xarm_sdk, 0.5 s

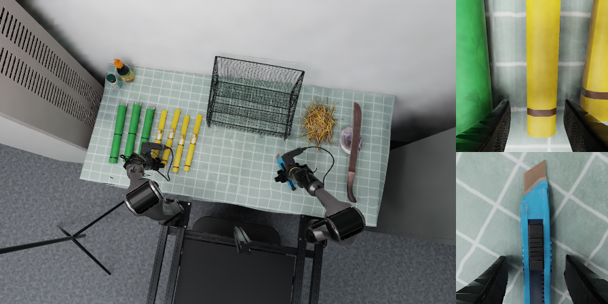R 226 -161 17, 18 12 -98, 50 -87 -1, 48. L 199 428 15, 16 -2 -99, -5 -100 1, 45. Camera 40 73 1308, 19 2 -98, 11 -99 0
right.set_servo_cartesian([225.9, -161.0, 17.2, -179.4, -12.5, 29.7])
right.set_gripper_position(411)
left.set_servo_cartesian([199.5, 428.3, 14.6, 179.3, -9.3, -2.9])
left.set_gripper_position(381)

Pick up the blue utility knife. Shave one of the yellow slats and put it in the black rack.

right.set_servo_cartesian([225.2, -162.8, 15.1, -180.0, -12.3, 30.2])
right.set_gripper_position(0)
left.set_servo_cartesian([196.8, 426.0, 12.2, 179.3, -9.4, -2.9])
left.set_gripper_position(0)
